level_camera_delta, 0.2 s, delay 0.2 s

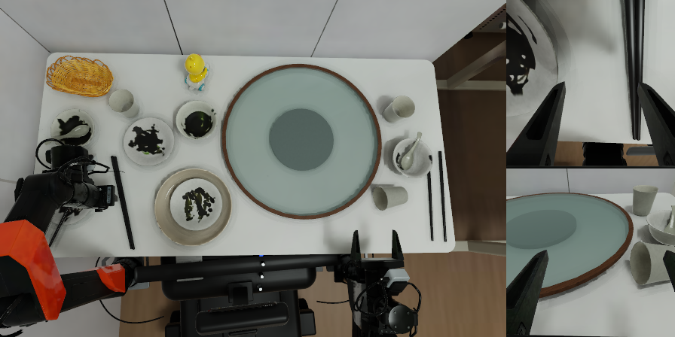R 337 737 -34, 0 -2 100, 100 3 0, 90. L -356 806 52, -1 100 -2, 100 1 6, 58. Camera 853, 5 98 17, 100 -5 0

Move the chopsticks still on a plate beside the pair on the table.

L450491505492519500501
